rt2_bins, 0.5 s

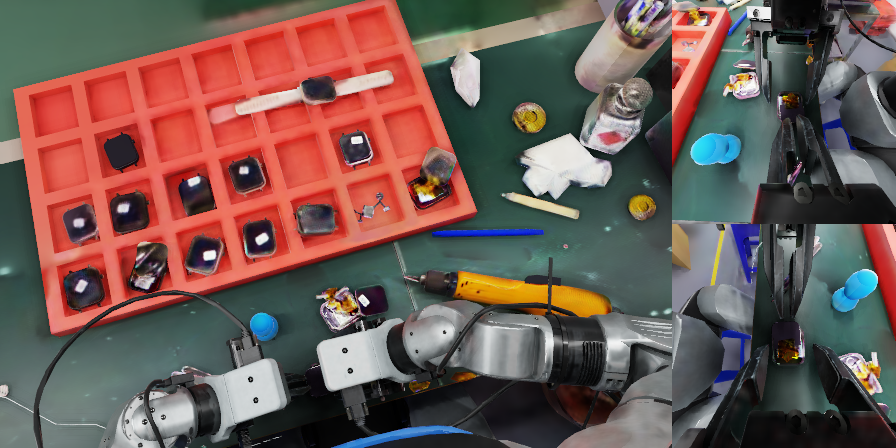R 142 4 18, 1 67 -74, 100 -1 0, 46. L 138 47 31, 1 -82 -58, -100 -3 2, 4. Camera 102 14 716, 29 -8 -96, -26 -97 0

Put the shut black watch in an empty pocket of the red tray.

0 128 129 128 121 128 127 110 128 135 132 128 128 128 245
